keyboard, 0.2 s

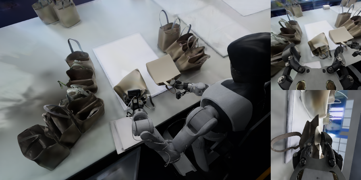R 317 1093 700, -90 24 36, -19 -97 16, 20. L -10 792 435, -19 25 95, 98 3 18, 120. Camera 1257, 0 86 50, 100 0 0

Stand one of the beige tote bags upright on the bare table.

R> a7 r38 w20 k7 l2 x20
